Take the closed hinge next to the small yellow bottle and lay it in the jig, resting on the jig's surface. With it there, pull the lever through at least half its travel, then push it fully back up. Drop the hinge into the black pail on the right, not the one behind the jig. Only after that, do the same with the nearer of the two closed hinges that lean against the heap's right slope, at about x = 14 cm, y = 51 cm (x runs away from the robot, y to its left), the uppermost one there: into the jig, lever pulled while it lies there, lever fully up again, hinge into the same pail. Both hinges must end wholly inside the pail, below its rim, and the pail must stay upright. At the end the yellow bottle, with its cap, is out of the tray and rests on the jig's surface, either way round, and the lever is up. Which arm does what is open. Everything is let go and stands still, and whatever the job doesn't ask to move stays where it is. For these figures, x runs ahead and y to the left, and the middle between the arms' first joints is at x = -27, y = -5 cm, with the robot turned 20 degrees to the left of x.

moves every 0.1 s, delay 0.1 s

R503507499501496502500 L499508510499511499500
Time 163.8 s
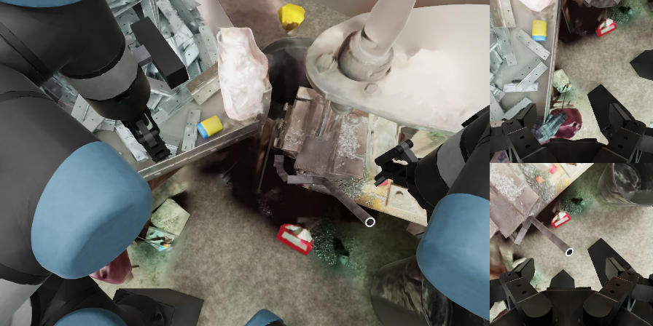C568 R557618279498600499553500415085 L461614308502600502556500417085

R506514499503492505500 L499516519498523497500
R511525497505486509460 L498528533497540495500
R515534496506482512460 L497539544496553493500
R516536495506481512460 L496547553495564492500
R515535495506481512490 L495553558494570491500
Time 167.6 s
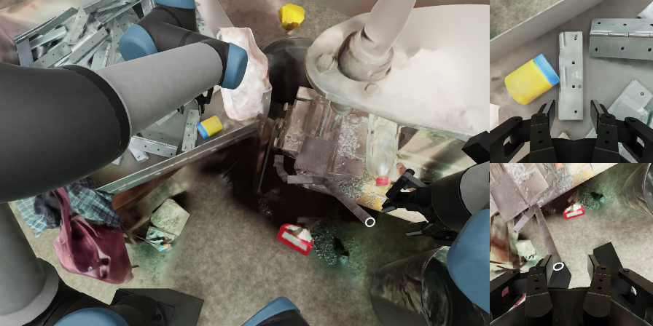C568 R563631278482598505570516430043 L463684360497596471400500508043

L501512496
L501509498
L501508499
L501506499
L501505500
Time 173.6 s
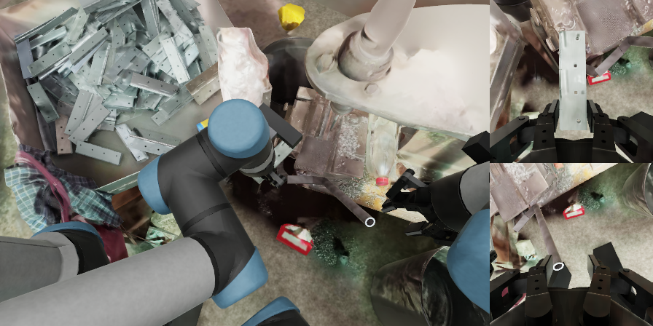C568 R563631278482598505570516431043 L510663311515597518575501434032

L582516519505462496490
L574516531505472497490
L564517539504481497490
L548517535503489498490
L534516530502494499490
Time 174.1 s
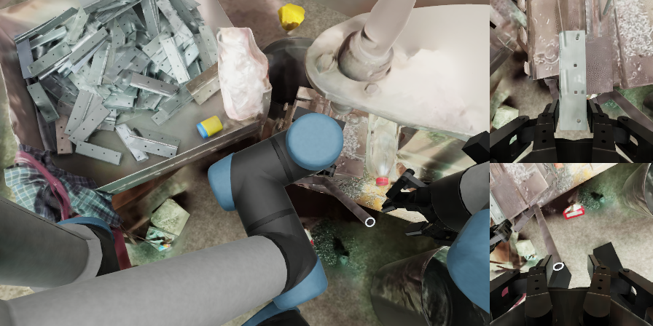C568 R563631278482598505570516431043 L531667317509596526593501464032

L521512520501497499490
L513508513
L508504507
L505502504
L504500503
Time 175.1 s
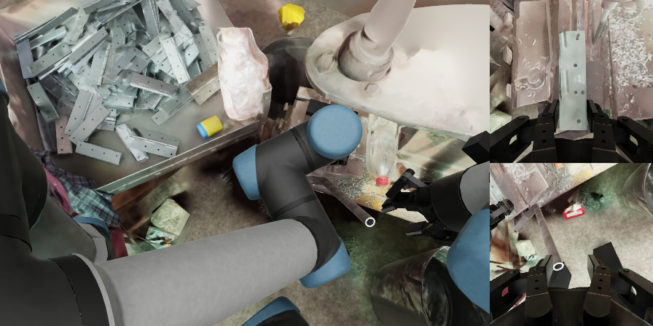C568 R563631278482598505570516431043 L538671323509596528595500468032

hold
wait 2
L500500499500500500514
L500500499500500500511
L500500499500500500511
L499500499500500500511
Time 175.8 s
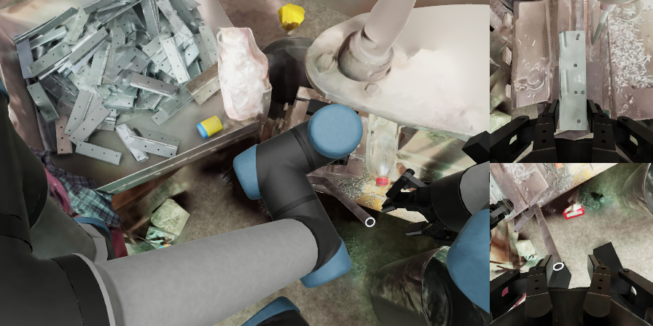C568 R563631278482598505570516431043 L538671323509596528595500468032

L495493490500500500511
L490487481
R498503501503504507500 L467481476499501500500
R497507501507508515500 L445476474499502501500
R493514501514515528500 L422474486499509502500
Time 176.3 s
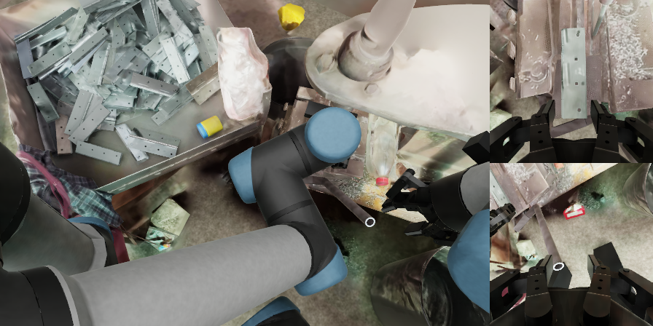C568 R562631278481598506569518430043 L536668320510596528595500468043

R490519502519520539500 L406472499500515504500
R485526505519520539500 L397473515501524506500
R482530509518519536500 L393475527502531508500
R479533513513514525500 L392476536503536509500
R477535515508509516500 L392478540503539510500
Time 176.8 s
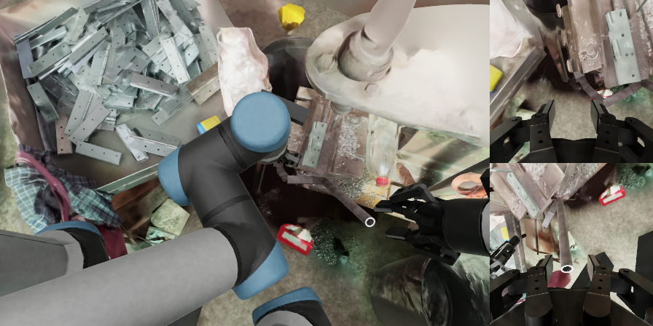C568 R559637279452584526545549425043 L509659321511596526587504451043

R481531507507505508500 L393480546504542510500
R486526499506502504500 L394482550504543510500
R491522492507500502500 L397486557504544510500
R494519487507498502500 L400488563504545510500
R496524479510495503500 L404492570504545510500
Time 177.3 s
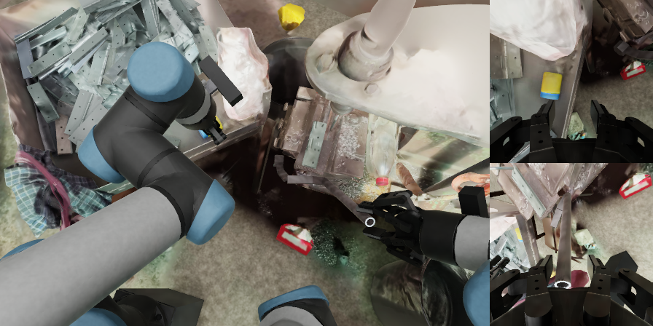C568 R554646280445576535535559428043 L478653335512596525558514420043

R496529473512492505500 L407495575504546510500
R495541464515487506500 L410498578504546510500
R494552458518484507500 L411499581504546510500
R494565454522480507500 L419513579504543510500
R493575452524477507500 L426525577504540509500
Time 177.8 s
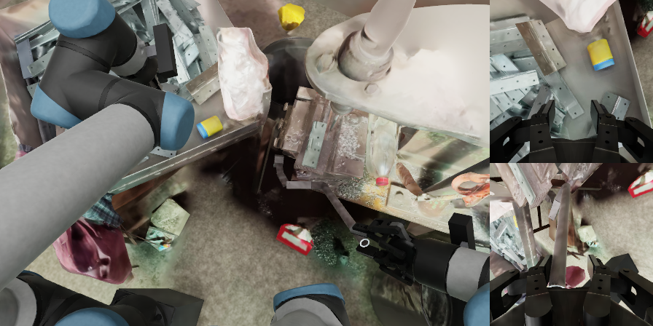C568 R553656272438568539539570440043 L450652358513596523513521403043

R493583455526475506500 L448539561503529507500
R494589459526473504500 L468549545502519504500
R495588467525474502500 L483541528501511502500
R496585474523475500500 L493530516500505501500
R497563483517482499500 L497518508
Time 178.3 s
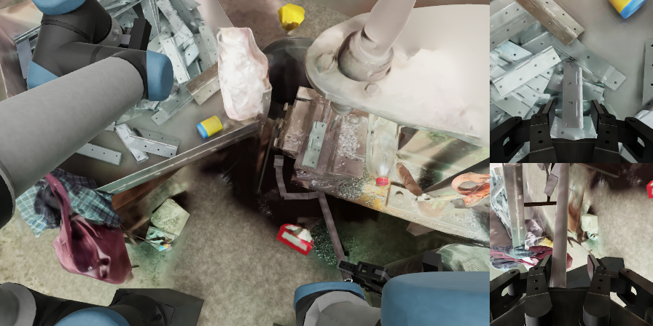C568 R551681259424554536546584471043 L436662374513597522483524404043

R498543489511488499500 L499509504
R499524494506494499500 L499504503
R499512497503497500500 L499502502
R500506498 L499501501
R500503499
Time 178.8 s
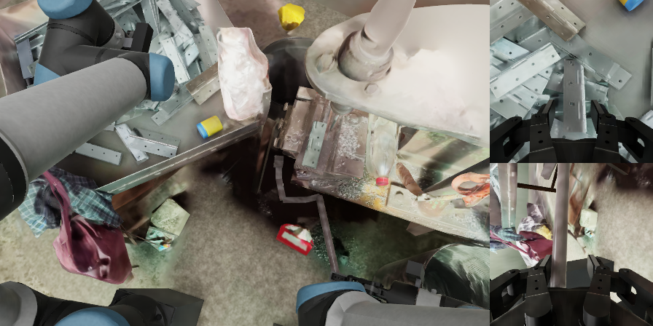C568 R551694256420550533549586486043 L435665376513597522482524405043

R500502499
hold
hold
hold
hold
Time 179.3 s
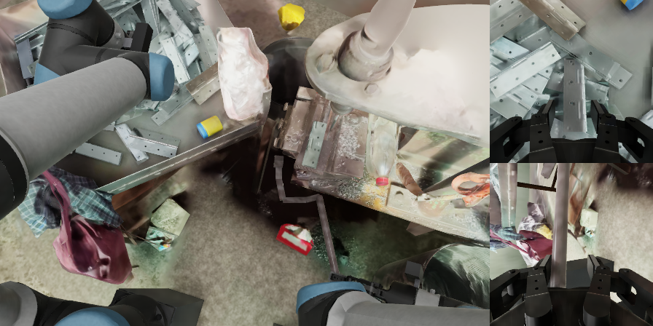C568 R550694256420550533548587487043 L435665376513597521482524404043

R501488501497503500500
R501477503494506500500
R502459508489511500500
R502444512486516500500
R503434518483519500500
R503428523481521499500
R503427529480521498500
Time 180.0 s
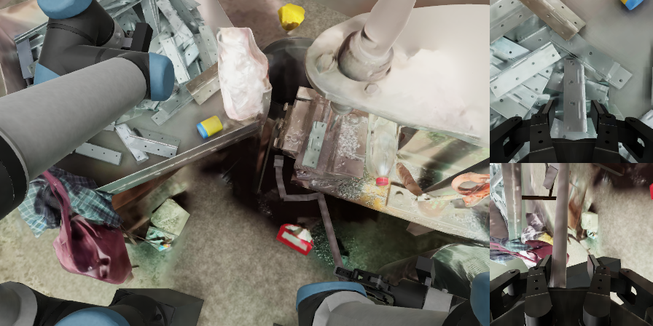C568 R551682258424553536546584472043 L435665376513597522482524405043

R503427534479522496500
R504428539479521494500
R504430543479521493500
R504435545480520492500
R504440546481518492500
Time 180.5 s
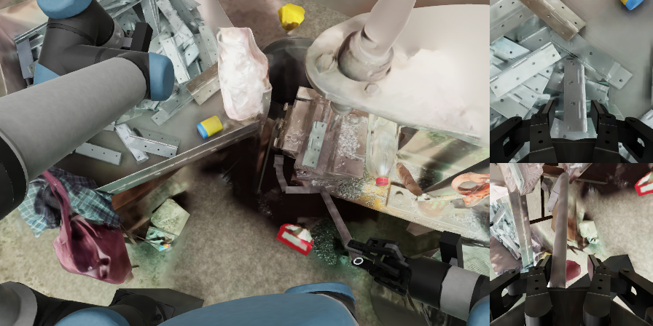C568 R553661268435565539540573445043 L435665376513597522482524405043

R503450542483514493500
R503458538485510495500
R509459522489507497500
R515457508493504498500
R522448496496501497500
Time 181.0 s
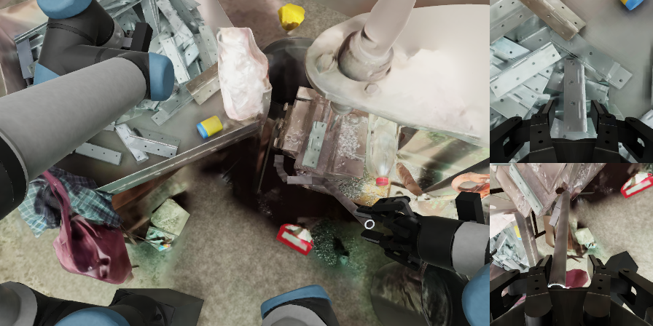C568 R554647280444575535535560428043 L435665376513597522482524405043

R528439487499499496500
R506441500502492484500
R482446515504485472500
R459465533506479461500
R444482546508475453500
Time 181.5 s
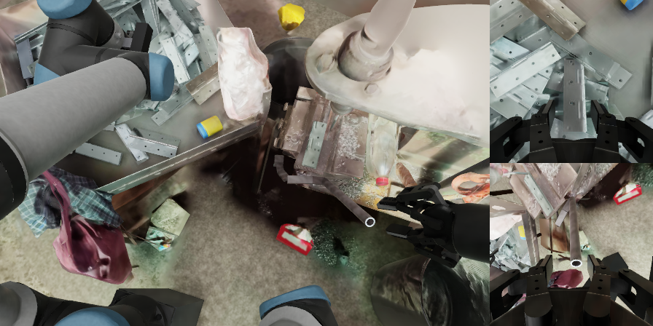C568 R558631280452582532545554429043 L435665376513597522482524405043

R442510552509473450500
R443534555510473450500
R448554555510473452500
R451567555510474454500
R461576554509479462500
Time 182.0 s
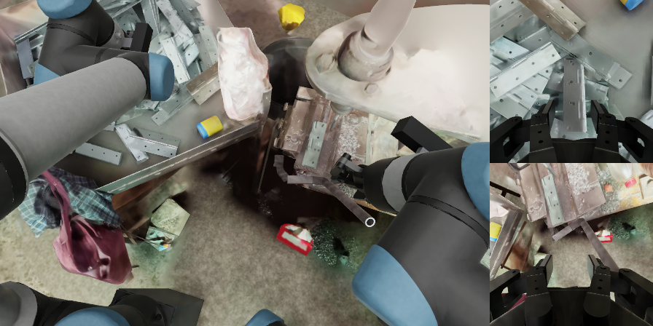C568 R543637295489595530584525451043 L435665376513597522482524404043

R470582552507483470500
R481575544505489480500
R490567537503494488500
R495548524502497494500
R498531514501499497500
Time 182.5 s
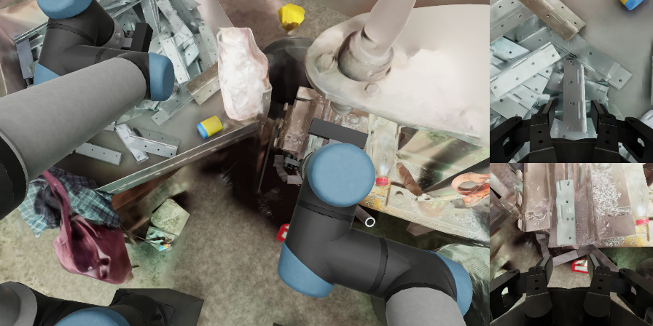C568 R535659310511593536595501467043 L435665376513597522482524404043

R499517507
R499508503
R499504501
R499502500
hold
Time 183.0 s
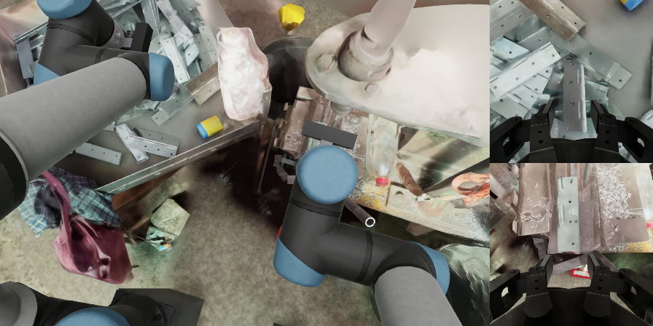C568 R535665313513592537595500468043 L435665376513597522482524404043

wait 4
R504503513
R508507525500499500500
R511513535
R513517541500498500500
R511516534
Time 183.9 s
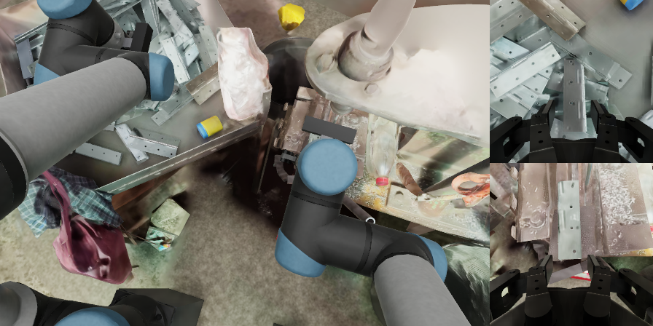C568 R536667317513592537595500468043 L435665376513597522482524404043

R509514526
R506511517
R504508511
R503507507
R502506504
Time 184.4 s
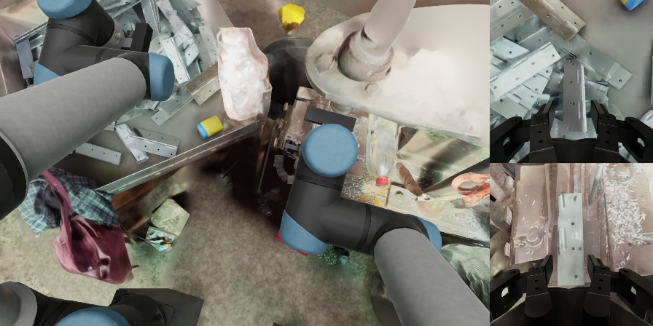C568 R538671324512592536595500469043 L435665376513597522482524404043

R502504503
R502502502
R501502502
R501501501
hold
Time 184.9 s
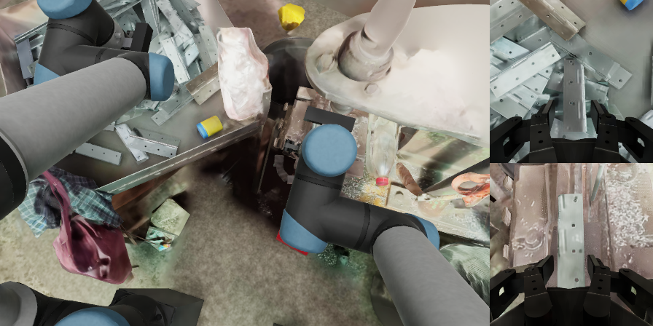C568 R538672325512592537595500470043 L435665376513597522482524404043

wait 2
R501497500
R501494500
R501495500
R501496500
R501498501500500500460
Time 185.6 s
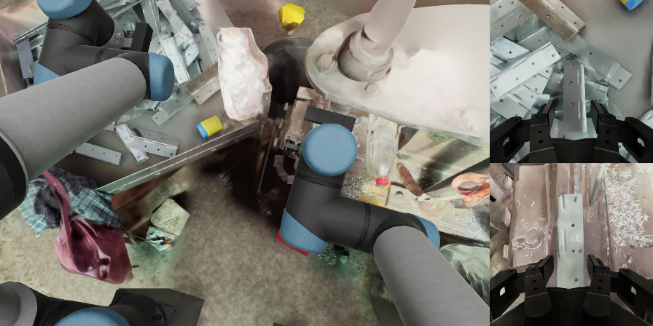C568 R538672325512592537595500470043 L435665376513597522482524404043

R501499501501500500460
R501499501501500500460
hold
R498490495500500500468
R496484490500500500468
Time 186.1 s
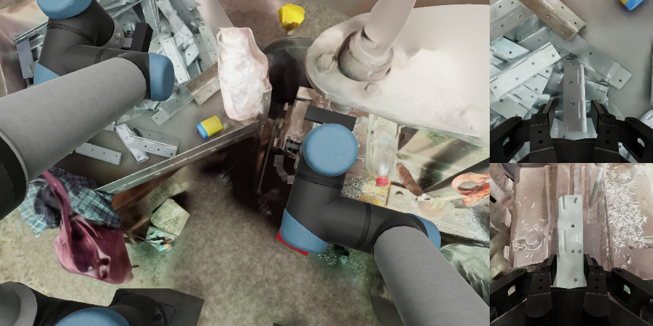C568 R538671325512592537595500470032 L435665376513597522482524404043

R492479477500500500468
R488478466
R486480461
R486483460
R489488470
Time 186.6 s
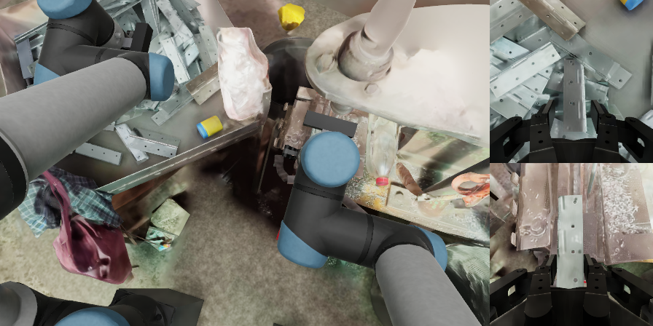C568 R536666318512592537595500470032 L435665376513597522482524404043

R492492480
R495495489
R497497495
R498498497
R499498499
